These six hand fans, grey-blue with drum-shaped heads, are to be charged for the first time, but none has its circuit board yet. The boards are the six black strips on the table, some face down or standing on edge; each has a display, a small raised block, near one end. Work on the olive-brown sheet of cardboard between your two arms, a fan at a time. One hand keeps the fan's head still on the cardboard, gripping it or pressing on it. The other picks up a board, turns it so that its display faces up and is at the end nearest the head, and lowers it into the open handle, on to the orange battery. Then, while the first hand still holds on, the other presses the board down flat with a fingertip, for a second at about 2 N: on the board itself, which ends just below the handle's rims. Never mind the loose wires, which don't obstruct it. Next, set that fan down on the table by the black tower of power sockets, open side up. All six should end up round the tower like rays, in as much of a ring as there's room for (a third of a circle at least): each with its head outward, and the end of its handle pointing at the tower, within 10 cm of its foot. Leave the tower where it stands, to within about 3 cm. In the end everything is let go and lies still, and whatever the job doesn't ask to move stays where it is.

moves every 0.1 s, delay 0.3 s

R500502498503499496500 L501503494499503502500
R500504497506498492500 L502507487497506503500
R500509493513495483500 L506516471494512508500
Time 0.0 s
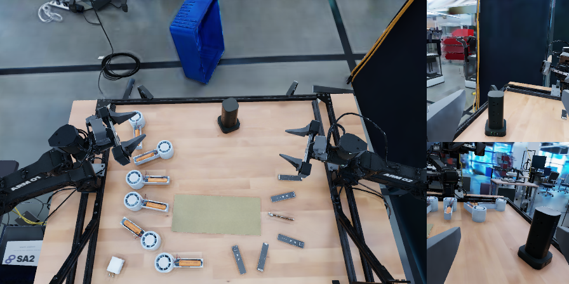C565 R558712349403503525525486596080 L446685353590490542542498409080

R500512490519492476500 L508522458492518512500
R501516485526486469500 L510529444492524516500
R501518484529482465500 L511534437492527519500
R502520483530477464500 L512535432495527521500
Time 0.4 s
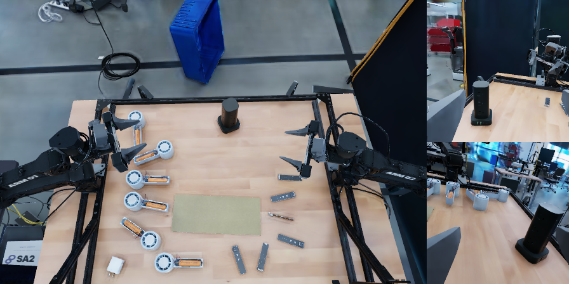C565 R558715347404519521514466593080 L449691343596502528528495404080

R502520483530474465500 L511535434497525521500
R502520484528469467460 L511535434500523521500
R503519483527466467460 L511535434502521521500
R503518483524463469472 L511534433505518520500
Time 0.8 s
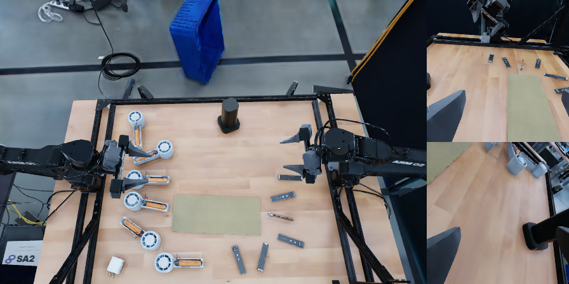C565 R559720342416553511471439574080 L453703320596527494497490401080

R503518483522461470491 L511535434507515520500
R504518484520457470500 L511534434509513518500
R504518483517455470500 L511534435511511517500
R504517484513454472500 L510531440511508515500
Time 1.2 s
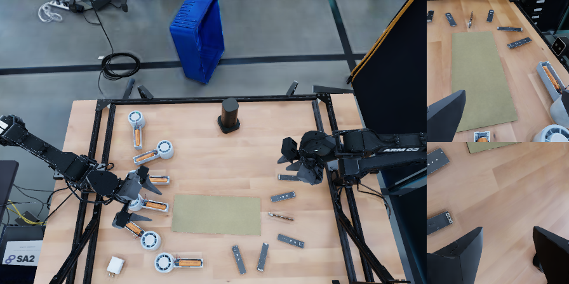C565 R559728334448586500415449515040 L459721290576558471471491405080

R504517484511453472500 L509529445511505513500
R505517484507453472500 L507521460508503509500
R504516484504452472500 L505513472506502505500
R504516485500452472500 L503506488503501503500
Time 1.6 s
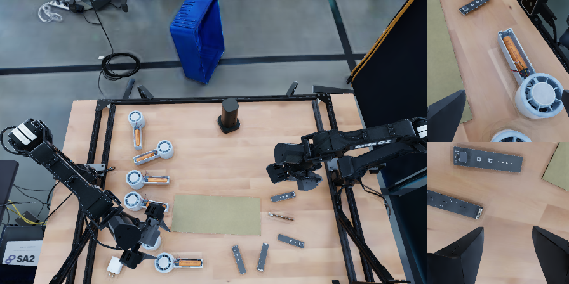C565 R560735329483599498411484458040 L463732269559575471461496408080

R504515484497452471500 L501502495
R504514485494454471500
R504513485492456471500
R503510489491466476500
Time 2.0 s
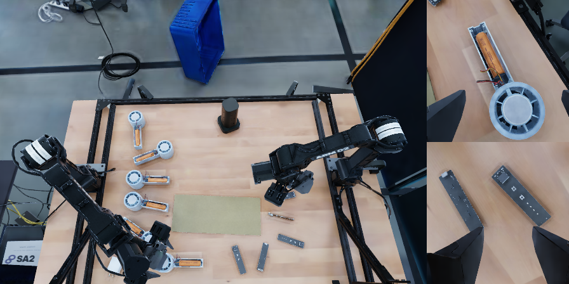C565 R560743321526596504464514408040 L465738259552582476459500409080

R502508492492475481500
R501505495496487490500
R501502497498493495500
hold
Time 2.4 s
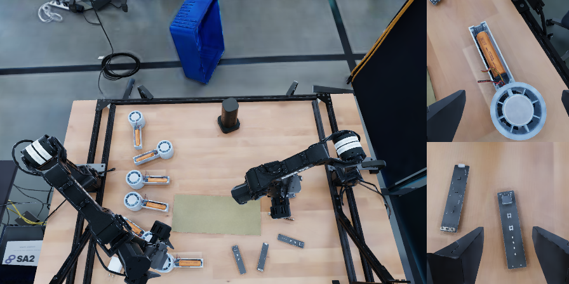C565 R562748315551585513513507401040 L465738259552582476459500409080

hold
hold
hold
hold
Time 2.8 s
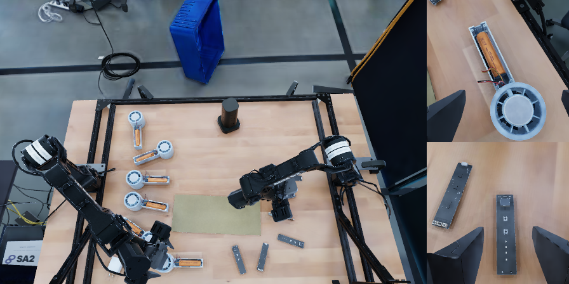C565 R562749314556581515522503403040 L465738259552582476459499409080

hold
R499504500 L499502500
R499508500 L499503499
R499513500 L498508498
R499517500 L498511498
R499518500 L497515497
R499518500 L497518498
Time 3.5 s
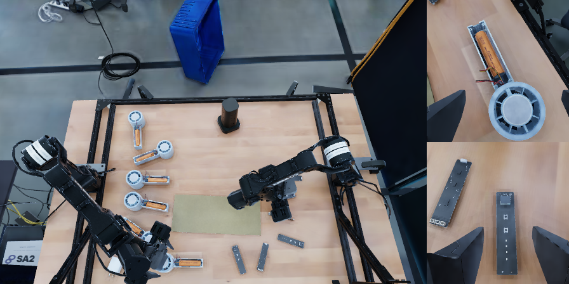C565 R562751314556581515522503403040 L464739259552582476458499409080

R500511500 L498520499
R500505500 L499522500
R501501500500500500467 L500518500
R501501500500500500467 L500513500
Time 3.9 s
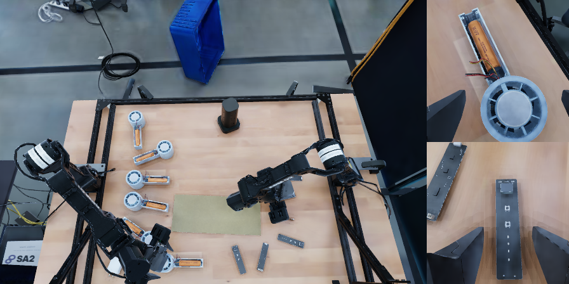C565 R561757314556581515522503403040 L463745258552582476458499409080

R501500500500500500479 L500506500500499499463
R500500500500500500489 L500502501501499500463
R500500500500500500489 L500500500500500500475
R500500500500500500489 L500499500500500500485
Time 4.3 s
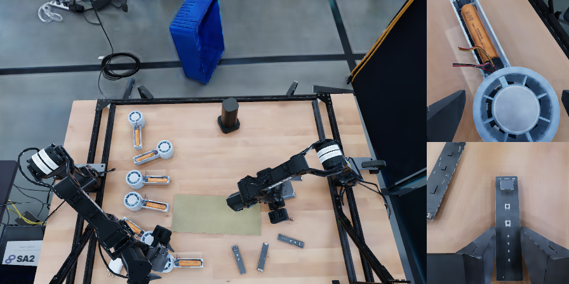C565 R561758314556581515522503403019 L463751258552582476459500409074

L500501500500500500485
L500500499500500500485
hold
hold
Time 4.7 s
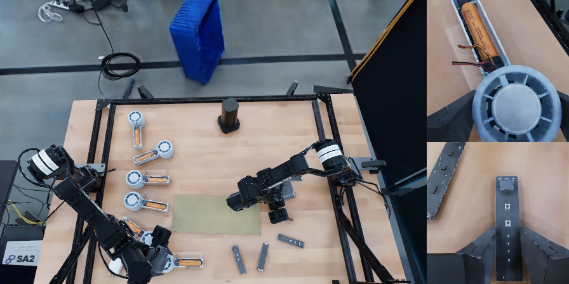C565 R561758314556581515522503403019 L463751258553582476459500409059

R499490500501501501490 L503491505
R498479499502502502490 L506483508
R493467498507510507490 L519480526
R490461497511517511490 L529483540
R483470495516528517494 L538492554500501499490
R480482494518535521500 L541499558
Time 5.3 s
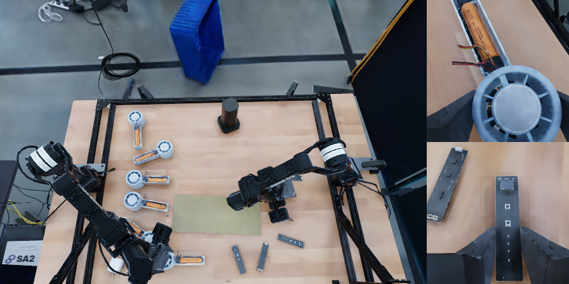C565 R560751314554583515518507402013 L466746262553582477460500408059

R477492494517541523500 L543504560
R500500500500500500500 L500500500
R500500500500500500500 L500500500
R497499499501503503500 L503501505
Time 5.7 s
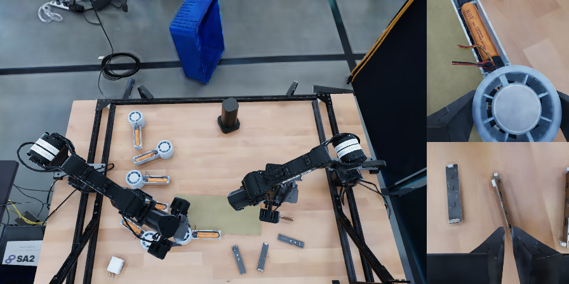C565 R552742312537592516469528409005 L482745285553582477459500409059

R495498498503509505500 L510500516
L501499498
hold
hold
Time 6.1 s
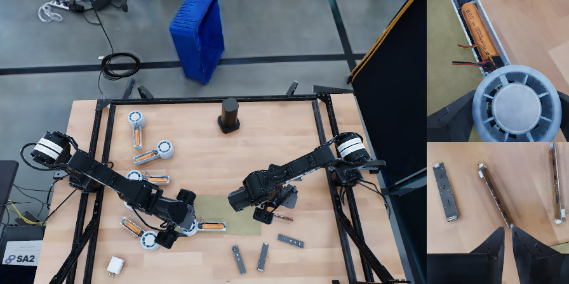C565 R552742312536592515467528410005 L482745286553582476459500409059

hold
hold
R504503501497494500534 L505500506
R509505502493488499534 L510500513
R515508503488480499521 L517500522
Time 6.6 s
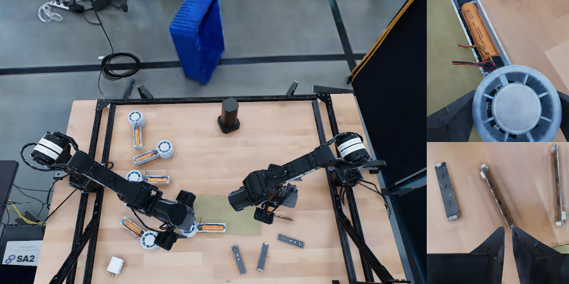C565 R552742312537592515469528409005 L482745285552582476458500409059

R518509503485474500500 L522501528501501500490
R518509503486475501500 L523503530
R515507502488479501500 L521505528
R508504501494490501500 L514509517
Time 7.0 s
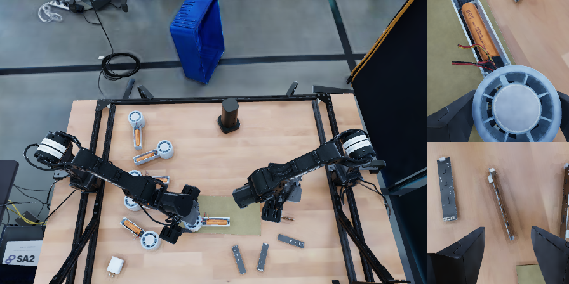C565 R556744313535593512487517402038 L487745292553582476459499409059

R503502500498497500500 L507512508
L501511502
L500508501
L500504500
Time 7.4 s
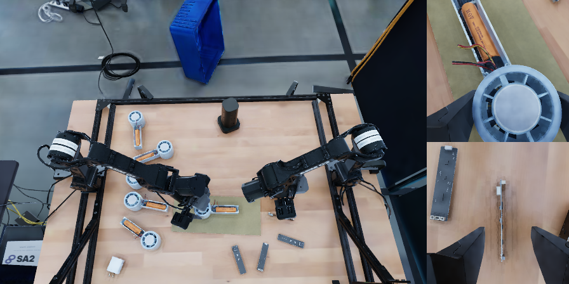C565 R561746313531595506510503401038 L494748301552582476458500409059

hold
hold
hold
hold
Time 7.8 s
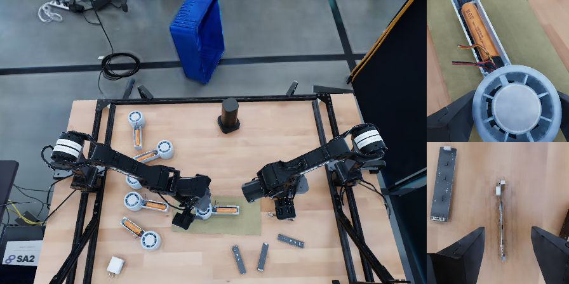C565 R561746313531595506509503400038 L494750301553582476458500409059

hold
R500503501
R501506501
R502512500
R502516500
R502516500
R502515500500499500500
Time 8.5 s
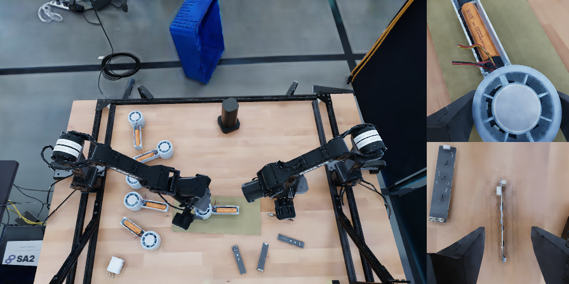C565 R561748313531595506510503401038 L494750301553581476458500409059

R502509496
R501504492
R502501487
R502500485
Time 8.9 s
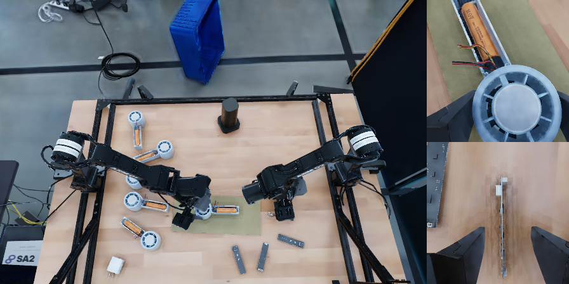C565 R562753313531595506510503401038 L494750301553581476458500409059

R501500487
R500500491
R500497497500500496500
R499494502501500493500
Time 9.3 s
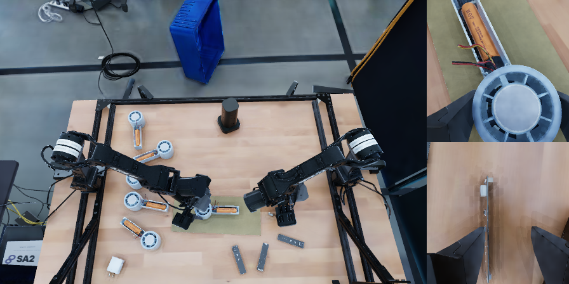C565 R562754308531595507511503401038 L494750301553581476458500409059

R499490507502501486500
R498487509502500481500
R497488508501500483500
R499491506500500487500
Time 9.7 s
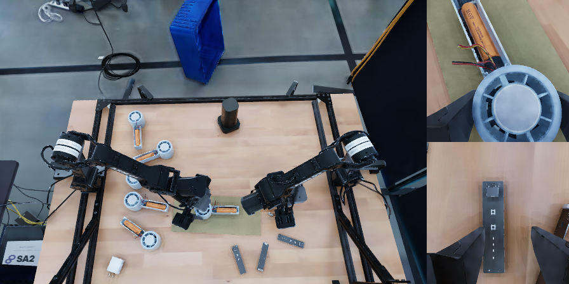C565 R562753308538592508511504401038 L494750301553581476458500409059

R500495503500500493500
R500498501
hold
hold
